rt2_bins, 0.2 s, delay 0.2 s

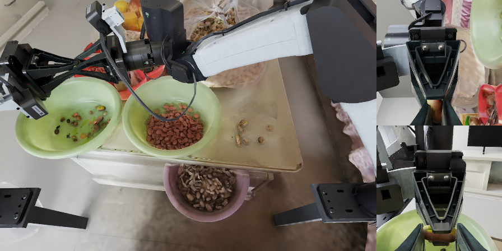R 240 188 182, -23 97 -2, 97 23 -1, 28. L 236 208 180, 24 -97 -1, -2 1 -100, 11. Camera -68 -20 437, 53 -2 -85, -2 -100 1

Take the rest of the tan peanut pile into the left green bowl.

0 128 128 128 127 128 128 162 128 128 128 128 127 128 229
